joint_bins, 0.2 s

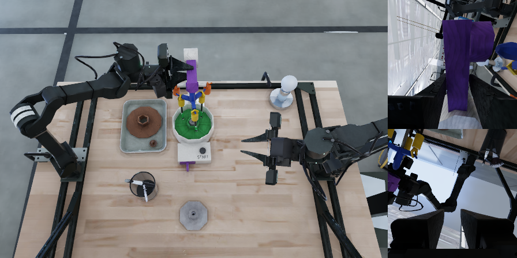R joints 17 55 49 -12 27 -12, -20 -130 314, 19 95 -27, -94 9 -34, 23. L joints 39 94 63 30 37 82, 228 22 316, 4 -100 1, -14 -1 -99, 30. Camera -294 4 1020, 42 1 -91, 0 -100 -1

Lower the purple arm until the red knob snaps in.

128 128 128 128 128 128 75 128 129 125 132 128 139 90
